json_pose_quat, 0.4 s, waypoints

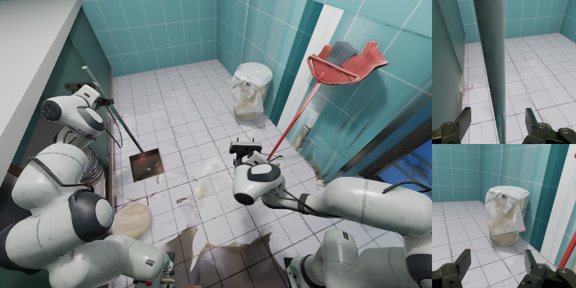R 497 -61 475, 96 -13 -23, -11 -99 11, 72. L 644 675 580, 84 14 -52, 16 -99 0, 72. Camera -66 63 1122, 63 3 -77, 4 -100 0
{"right": {"position": [0.497, -0.061, 0.475], "rotation": [0.075, 0.784, -0.008, 0.616], "gripper": 0.072}, "left": {"position": [0.644, 0.675, 0.580], "rotation": [0.042, -0.869, -0.070, -0.489], "gripper": 0.072}}

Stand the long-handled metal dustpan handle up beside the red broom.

{"right": {"position": [0.493, -0.065, 0.475], "rotation": [0.076, 0.782, -0.010, 0.618]}, "left": {"position": [0.648, 0.677, 0.585], "rotation": [0.042, -0.865, -0.069, -0.495]}}
